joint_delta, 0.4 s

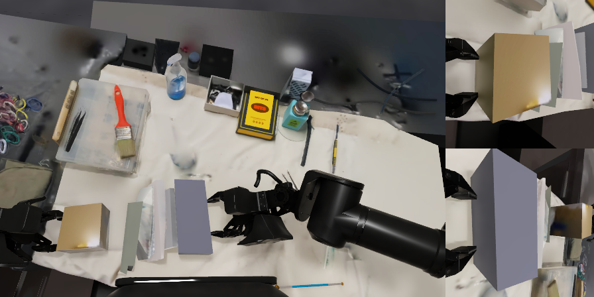R joints -36 -67 76 -128 -30 23 31, 262 -79 40, -4 71 -71, 100 5 -1, 69. L joints -72 94 -116 -123 23 2 -44, 237 264 35, -5 -61 -79, -100 7 1, 51. Camera 150 6 846, 33 -14 -93, -4 -99 13

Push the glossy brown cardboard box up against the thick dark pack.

R500500500500500500500498 L498458502460514554533501
